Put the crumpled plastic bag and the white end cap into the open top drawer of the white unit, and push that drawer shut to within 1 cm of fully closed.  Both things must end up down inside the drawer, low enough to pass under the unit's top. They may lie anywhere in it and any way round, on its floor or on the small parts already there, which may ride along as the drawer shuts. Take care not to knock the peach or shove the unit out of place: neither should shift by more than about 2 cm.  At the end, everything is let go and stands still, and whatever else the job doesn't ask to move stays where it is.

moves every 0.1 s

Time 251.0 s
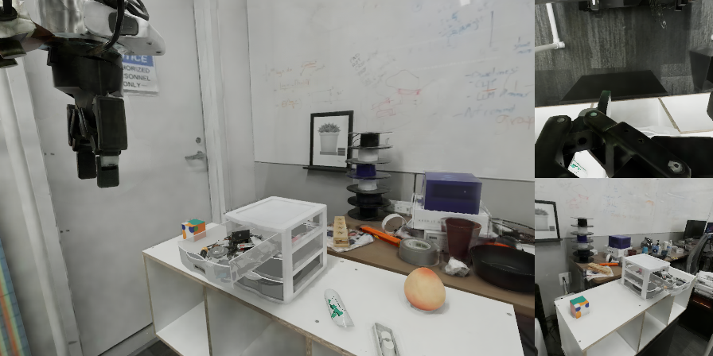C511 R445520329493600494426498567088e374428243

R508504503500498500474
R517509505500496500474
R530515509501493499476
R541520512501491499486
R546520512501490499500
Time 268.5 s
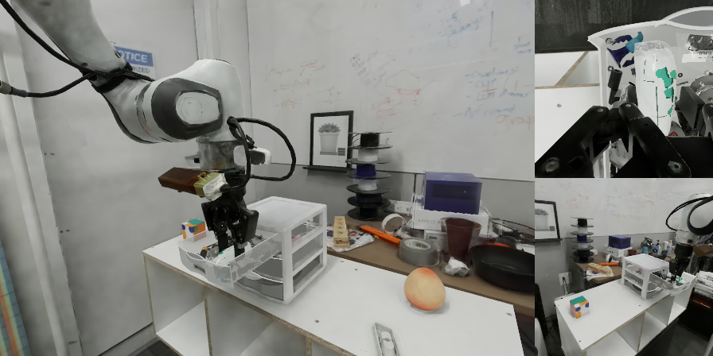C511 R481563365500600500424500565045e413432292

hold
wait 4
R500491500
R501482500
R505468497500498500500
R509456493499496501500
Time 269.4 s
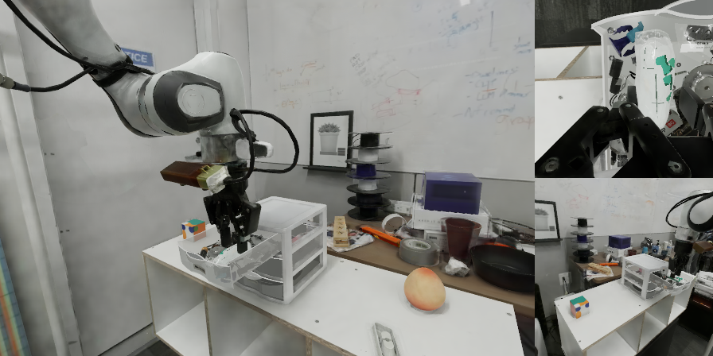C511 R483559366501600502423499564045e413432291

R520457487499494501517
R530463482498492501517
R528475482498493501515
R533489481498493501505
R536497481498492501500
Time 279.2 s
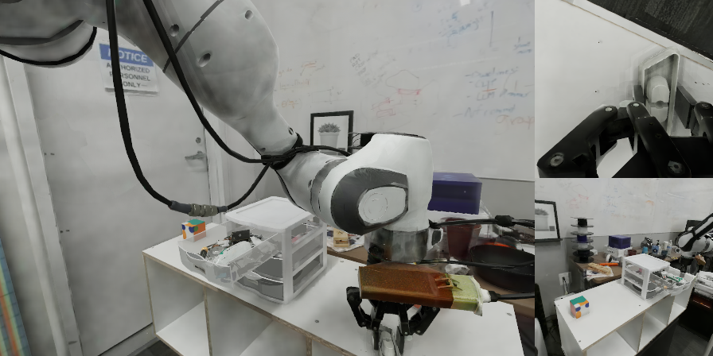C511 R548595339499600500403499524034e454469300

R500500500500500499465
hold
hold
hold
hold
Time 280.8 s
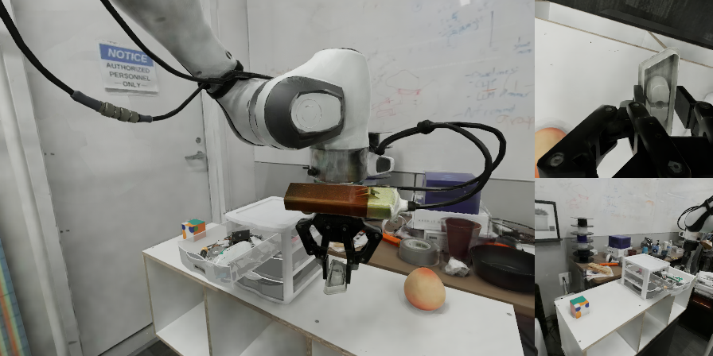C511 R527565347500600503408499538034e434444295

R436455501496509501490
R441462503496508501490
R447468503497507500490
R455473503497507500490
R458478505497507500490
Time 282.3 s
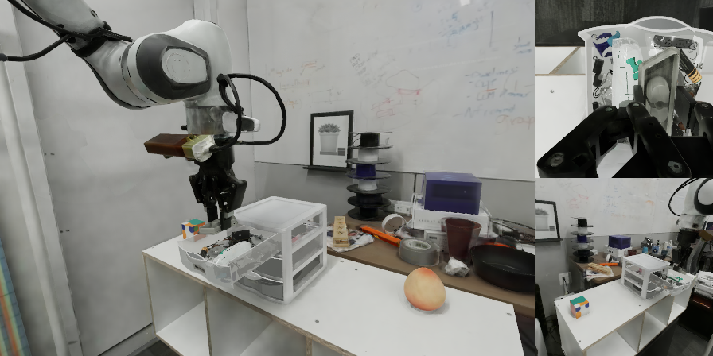C511 R476549367498600502421497561035e408428285

R495498509498502498490
R495498509498502498490
R496499510498502498490
R498498509498501498490
R501498507
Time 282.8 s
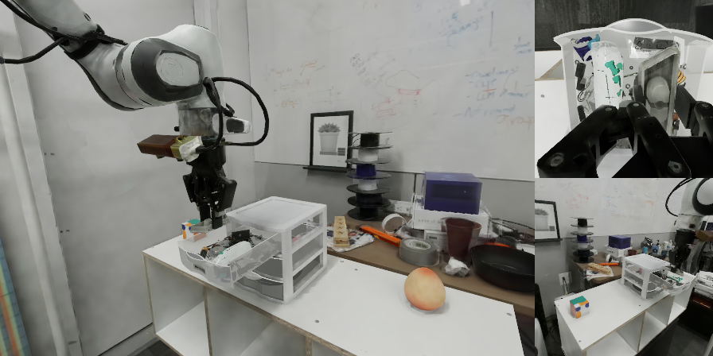C511 R471549370498600502423497564035e407428285

R502498506
R503499507498501498490
R502499508498501498490
R501500508498501498490
R503500507498500498490
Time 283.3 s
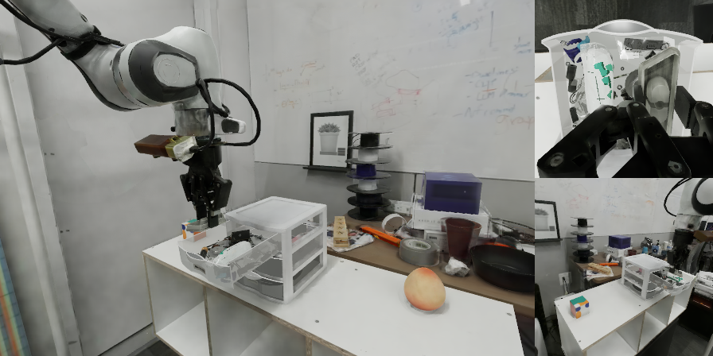C511 R469549372498600502424497565035e407428286

R505500505498500498490
R508500504498499498490
R509499503498499498490
R509499503498499498490
R509499503498499498490
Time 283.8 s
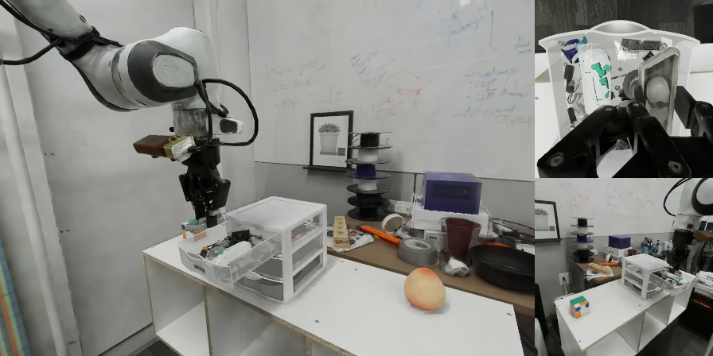C511 R469549372498600502424497565035e407428286

R508499503
R507499504
R506500504
R504500503
R502501501
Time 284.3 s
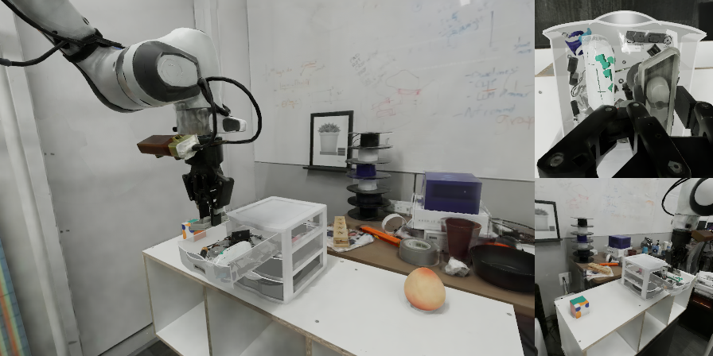C511 R471549373500600501424499564035e407429287

hold
R499500498
R499499498
R499498498
R499498499
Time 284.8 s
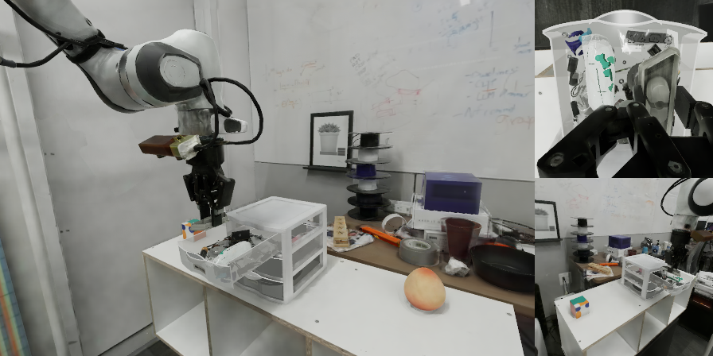C511 R471549373499600500424499565035e408429287

hold
hold
hold
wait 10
R499509499
R499517500
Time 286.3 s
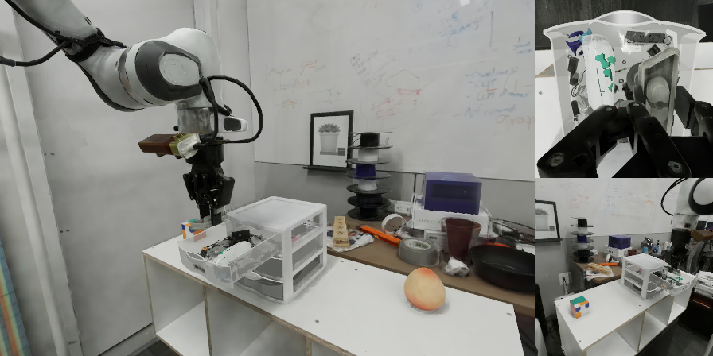C511 R470549373499600500424499565034e408429287

R499524500
R500527502
R502527504
R503525505
R503521505
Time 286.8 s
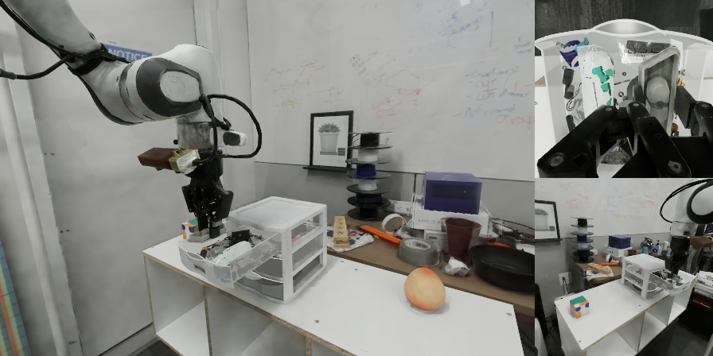C511 R469556372498600499423500564034e409430290

R503518505
R503515505
R503514505
R503515505
R503515505
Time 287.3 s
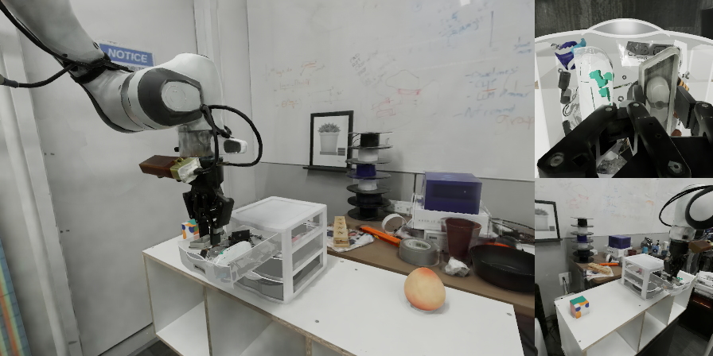C511 R469559372499600499423500564034e410431291

R503513505
R503511505
R503508505502500499514
R503507505502500499510
R502506504502500499510
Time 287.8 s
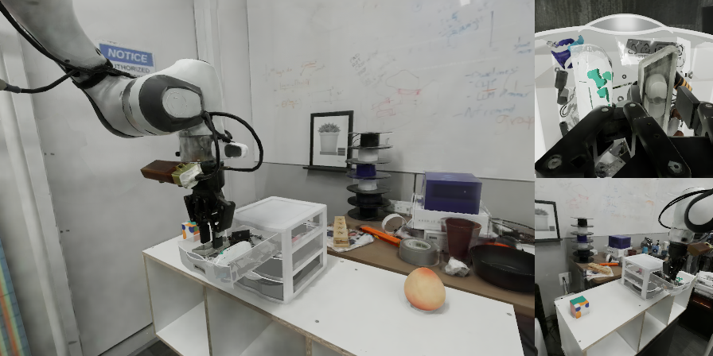C511 R470561373499600499423500564042e411432292

R501504502501500499506
R500502501
hold
hold
hold
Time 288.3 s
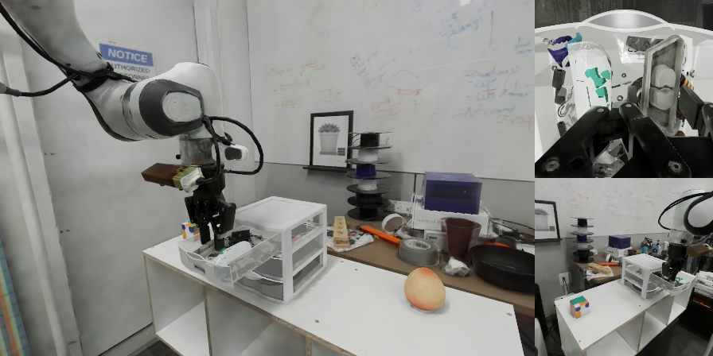C511 R470562373500600500423500564045e411432292

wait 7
R500490498
R499481497
R496469484503500498500
R492460471505500496500
R486464456506500495460
R482472447507500493460
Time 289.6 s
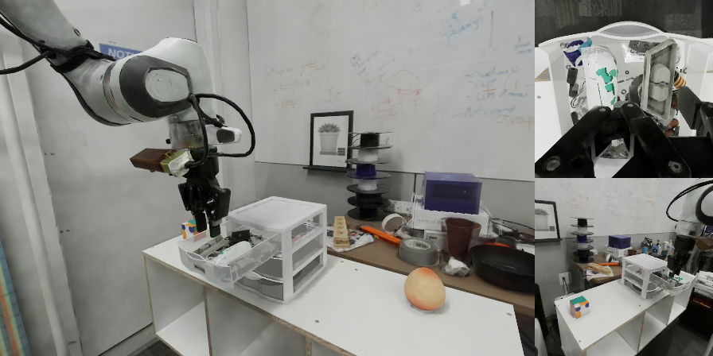C511 R469553369503600505424499565037e406428284

R480482448507500493460
R477497450507500493467
R477507456507500494477
R480512463506499495487
R486516471505499495500
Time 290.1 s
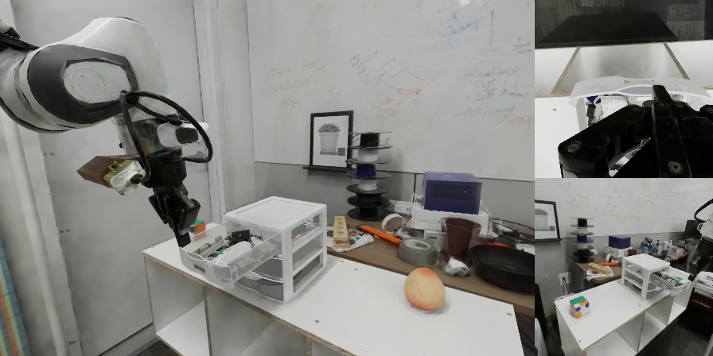C511 R461553355510598514424499565000e396424269

R492516479504500495500
R497516485503500496500
R499514489503500497500
R501512492502500497500
R503508494
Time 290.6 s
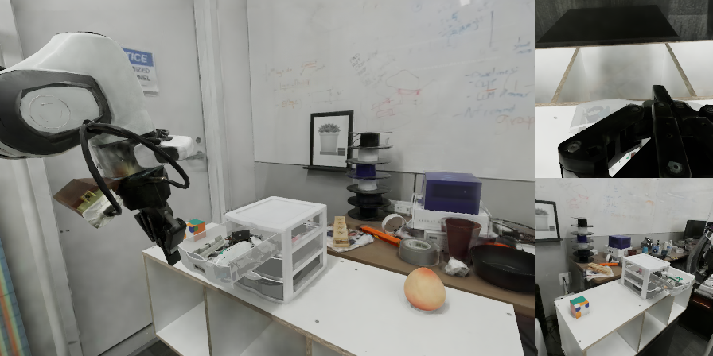C511 R459558350514597518424499565000e395424267

R504508496
R505509497501500498500
R506511498
R506513498501500498500
R506511498
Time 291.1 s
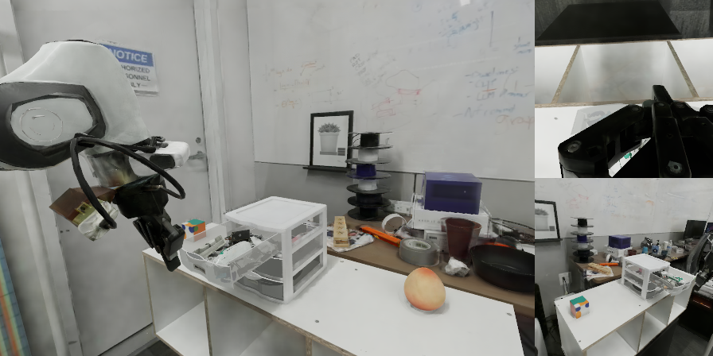C511 R459560350516597520424499565000e395424268

R506508499
R506506499
R505504499
R505503499
R505503499
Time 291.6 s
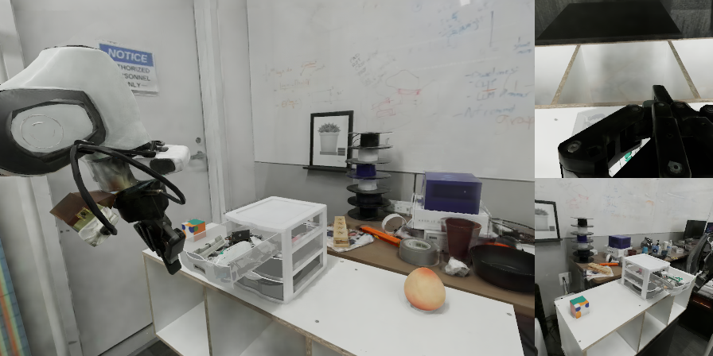C511 R459562350517597520424500565000e396424269

R505503499
R504502500
R503501501
R502500502
R501499502
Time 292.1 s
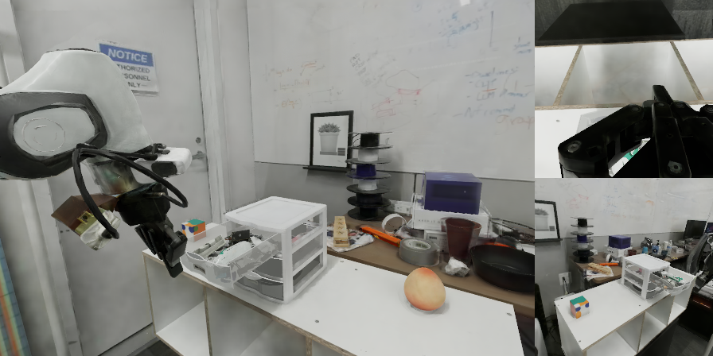C511 R460562349517597520424500565000e397424269

R501499502
R501499502
hold
hold
hold
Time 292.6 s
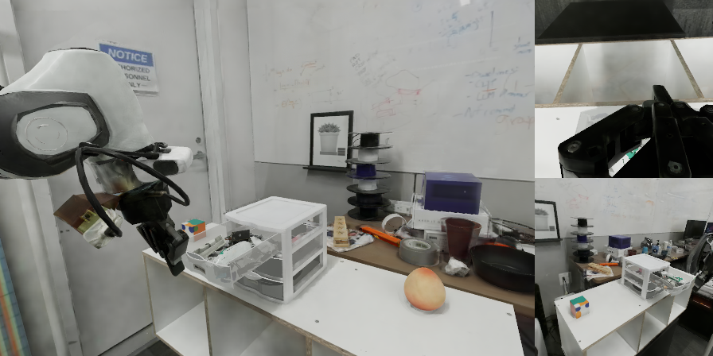C511 R460562350517596520424500565000e397424270

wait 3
R504499505
R508499509
R514498516
R518499520
R523500525
R527500529
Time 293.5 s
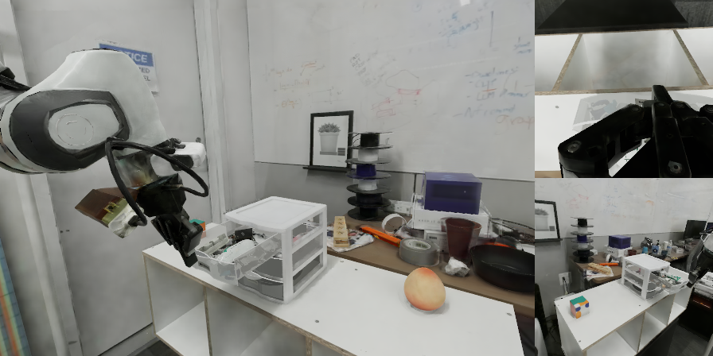C511 R465561354518596521424501565000e400425273

R529500533
R531500535
R531500535
R529500534
R521500527
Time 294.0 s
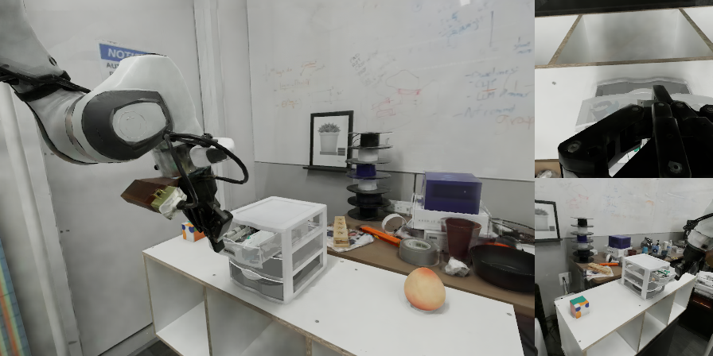C511 R477560366519596520425501566000e407428283

R518500523
R514500520500498502500
R512499518500498502500
R509499515500498502500
R507499513500498502500
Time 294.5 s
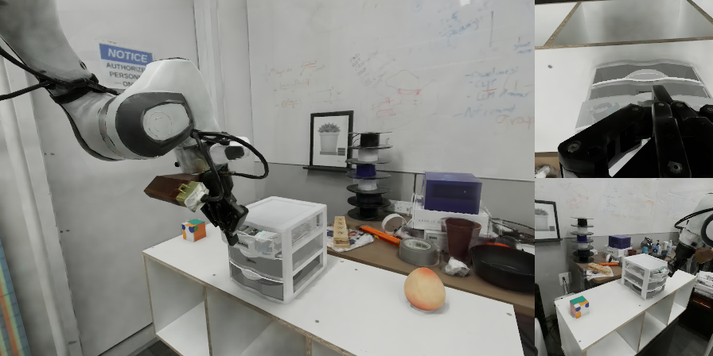C511 R482560372519596520425501566000e410430288

R506499511500498502500
R505499510500498502500
R505498510500498502500
R505498510
R504498509
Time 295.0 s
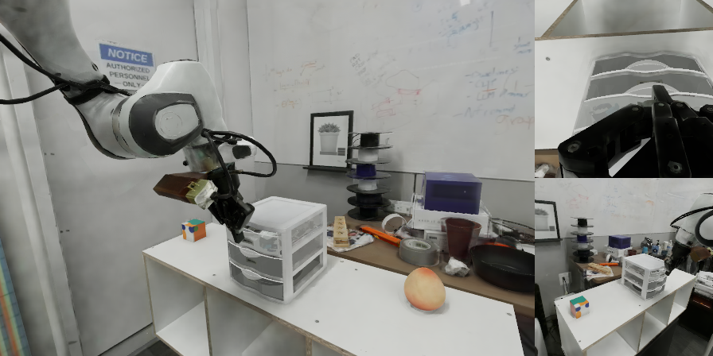C511 R485560375519596520425501566000e412431290

R502498507
R500498505
R498498503
R498498502500498502500
R498498502
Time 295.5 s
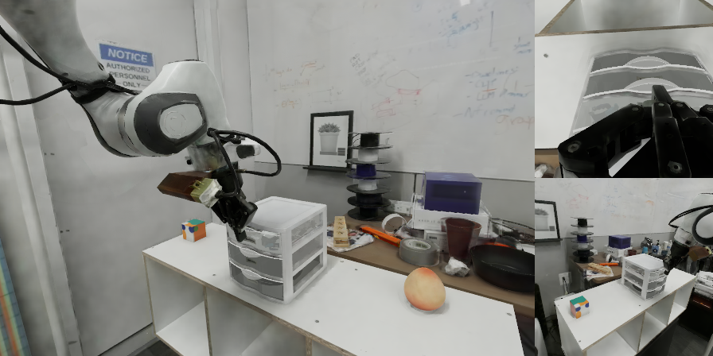C511 R486560376517596520424500565000e413432291

R498498502
R498499502
R498499501
hold
hold
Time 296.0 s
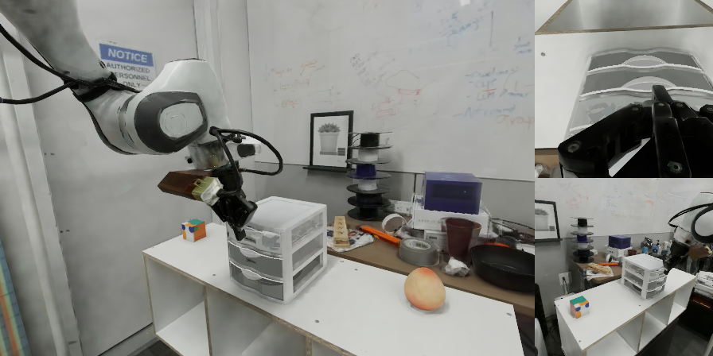C511 R485560377516597520424500565000e413432291

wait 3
R495498492
R489496485
R480487474500500500540
R472478463500500500540
R469469460500500500540
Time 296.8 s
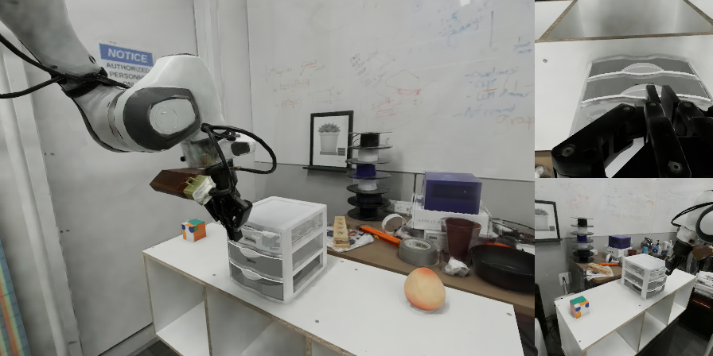C511 R482558373516597520424499564016e410430287

R470464460500500499540
R475467465500500499540
R480473471500500499540
R487484477499500499540
R492493483499500498540
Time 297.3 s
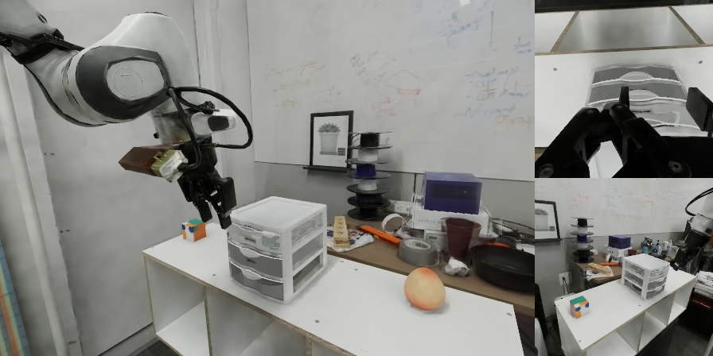C511 R475547366515597521424498564062e401425275

R496499487499500498531
R498502489499500498522
R499502490499500498512
R499501491
R499500492
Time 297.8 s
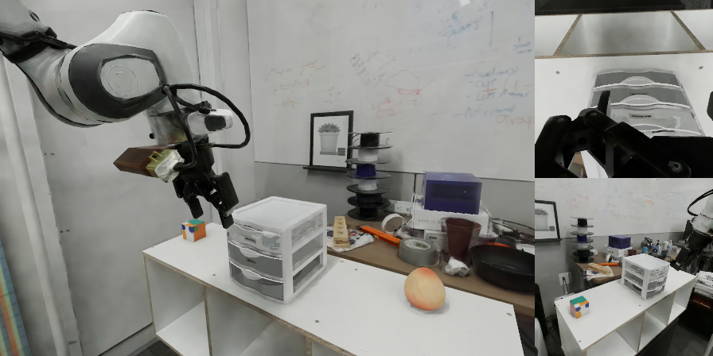C511 R474547364515597520423499564088e400425274

R500499495
R500498498
hold
hold
R501501502
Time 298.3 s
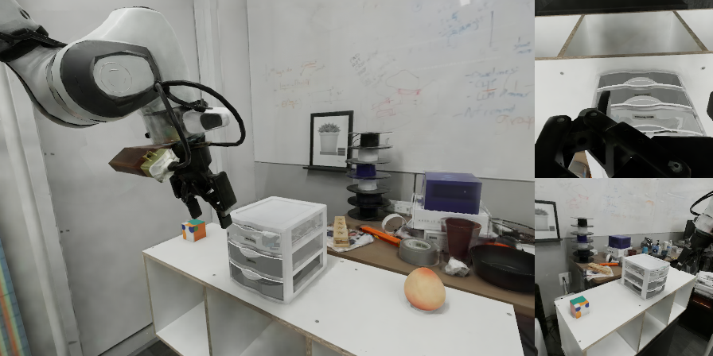C511 R474547363517596520423500564088e399425272

R501501502
R500501502
hold
hold
hold
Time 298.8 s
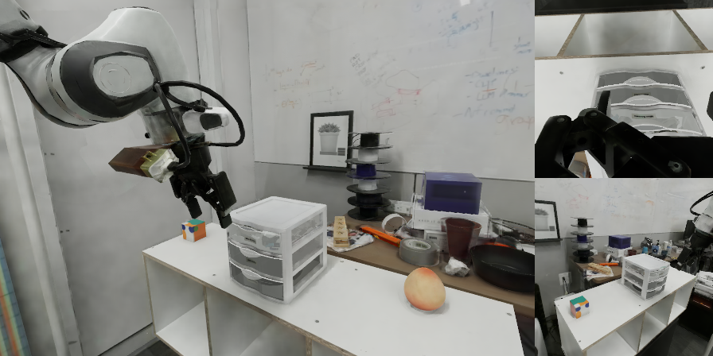C511 R474547363517596520423500564088e399425272

hold
hold
hold
hold
hold
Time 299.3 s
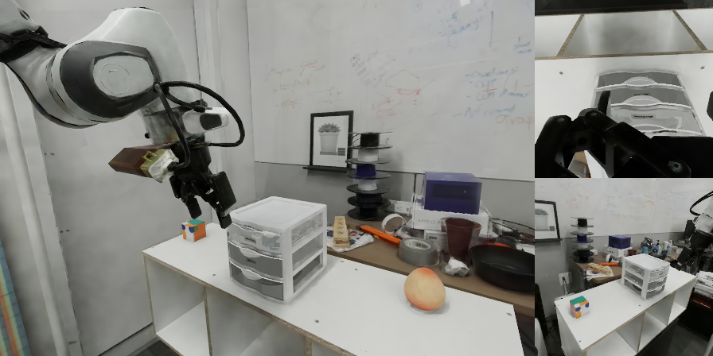C511 R474547363517596520423500564088e399425273

hold
hold
hold
hold
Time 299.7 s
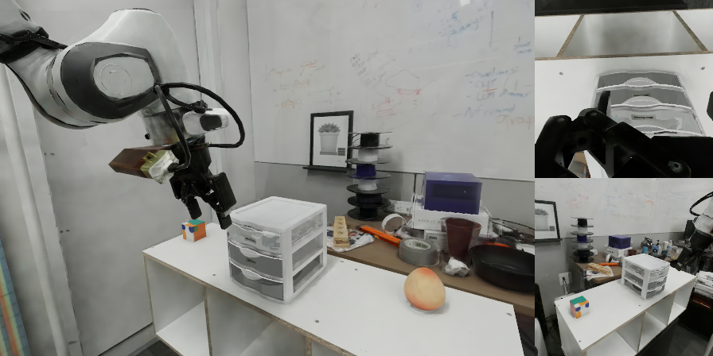C511 R474547363517596520423500564088e399425273

hold
hold
hold
hold
hold
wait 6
done
